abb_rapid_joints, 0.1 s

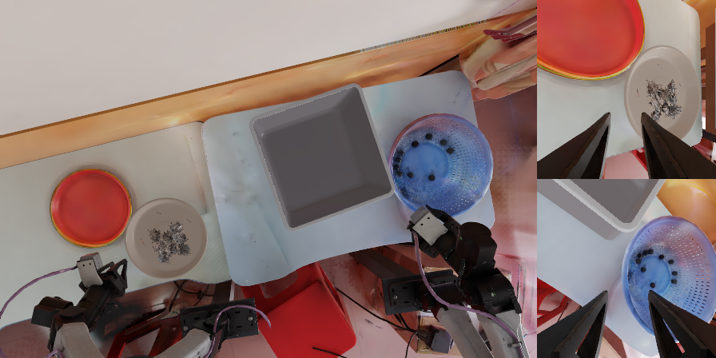R joints 4 49 36 -43 -5 -42, 230 -259 201, 54 13 -84, 65 -69 31, 50. L joints 70 112 61 -44 34 59, 190 543 81, 50 -25 -83, 12 -93 36, 38. Camera 395 166 1109, -2 -6 -100, -12 -99 6
T_ROB_R: MoveAbsJ [4.4,49.2,35.7,-43.3,-4.9,-42.1], vmax, fine, tool0;
T_ROB_R: g_MoveTo 50.4;
T_ROB_L: MoveAbsJ [70.1,112.0,60.7,-43.5,33.8,58.9], vmax, fine, tool0;
T_ROB_L: g_MoveTo 37.7;

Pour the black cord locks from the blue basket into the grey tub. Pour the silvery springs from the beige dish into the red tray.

T_ROB_R: g_MoveTo 49.7;
T_ROB_L: MoveAbsJ [70.2,112.5,61.3,-44.2,35.8,59.3], vmax, fine, tool0;
T_ROB_L: g_MoveTo 37.3;
